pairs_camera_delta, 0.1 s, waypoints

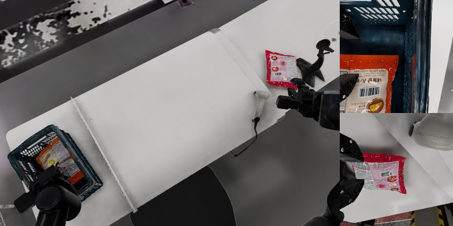R 572 -128 1090, 7 -52 85, 4 -85 -52, 30. L -407 292 959, -9 33 94, -64 -74 20, 61. Camera 1068, 0 -32 -95

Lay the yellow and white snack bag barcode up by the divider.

R: position x=+1 y=+1 z=+0 rotation rx=-0.3 ry=-0.2 rz=+0.0 grip=+1 | L: position x=-5 y=-11 z=-2 rotation rx=+6.4 ry=-8.7 rz=+2.7 grip=+12
